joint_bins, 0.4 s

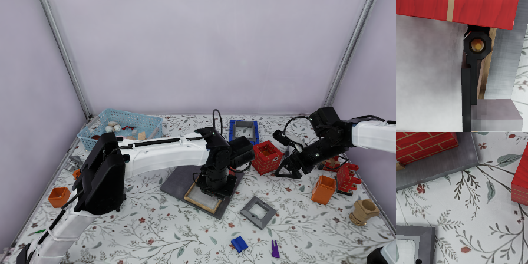R joints 12 90 58 -38 -31 -28, 309 -243 116, 19 57 -80, 74 -62 -27, 71. L joints -63 137 122 -68 -6 -41, 243 -30 71, 17 -6 -98, -37 -93 -1, 23. Camera -184 17 678, 77 1 -64, 1 -100 -1

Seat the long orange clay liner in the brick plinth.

118 135 161 73 174 98 233 124 74 66 183 115 152 105
